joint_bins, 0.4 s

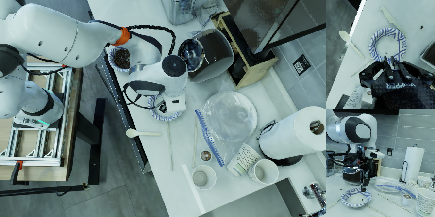R joints 3 11 -3 -126 0 138 35, 554 -3 74, -1 0 -100, 58 82 -1, 20. Camera 533 -333 1071, -1 30 -95, 100 2 0

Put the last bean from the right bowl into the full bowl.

128 135 128 126 129 138 128 60
